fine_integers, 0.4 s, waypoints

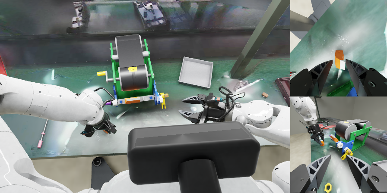R 360 -127 170, 42 81 -41, 89 -46 0, 46. L 353 196 38, 14 -11 -98, 64 76 0, 46. Camera 11 48 872, 50 -3 -87, -5 -100 0
35951,-12709,17036,-19205,-11618,-12423,4575,35320,19581,3807,10209,27938,-858,4629

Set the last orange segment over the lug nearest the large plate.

35933,-12684,17052,-19201,-11619,-12415,4658,35488,19521,2333,10188,27937,-836,4714
